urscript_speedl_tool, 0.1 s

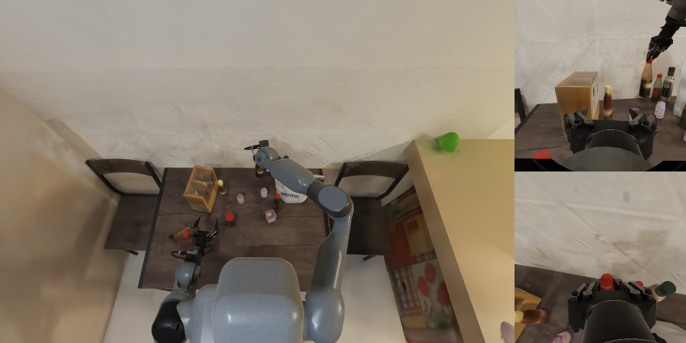R -8 1142 714, -12 84 54, 98 1 19, 26. L -269 1191 385, 13 29 95, 99 1 -14, 89. Camera 1394, -2 88 48, 100 2 0

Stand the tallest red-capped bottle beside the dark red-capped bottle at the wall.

speedl(in_tool([0.016, 0.029, 0.072, 0.07, -0.03, -0.12]), a=5) # right
rq_move(255) # right
speedl(in_tool([0.000, 0.000, 0.000, 0.00, 0.00, 0.00]), a=5) # left
rq_move(0) # left
